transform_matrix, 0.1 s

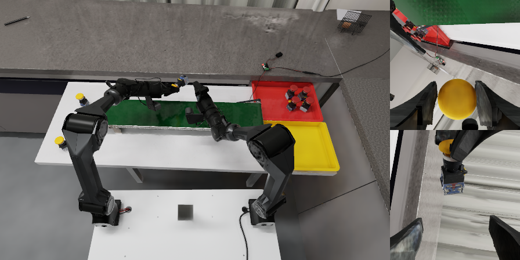R 435 -50 201, 92 39 -6, 0 15 99, 71. L 459 48 182, 36 -81 -46, 60 58 -56, 37. Camera -153 -37 896, 50 0 -87, -1 -100 0
right matrix: -0.398 0.002 0.918 0.435 0.907 0.149 0.393 -0.050 -0.136 0.989 -0.061 0.201; gripper: 0.071
left matrix: -0.718 0.598 0.356 0.459 0.076 0.575 -0.814 0.048 -0.692 -0.558 -0.459 0.182; gripper: 0.037

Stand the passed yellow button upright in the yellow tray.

right matrix: -0.400 -0.030 0.916 0.449 0.902 0.165 0.399 -0.044 -0.163 0.986 -0.039 0.202; gripper: 0.072
left matrix: -0.754 0.542 0.372 0.463 -0.055 0.512 -0.857 0.029 -0.655 -0.666 -0.357 0.195; gripper: 0.022
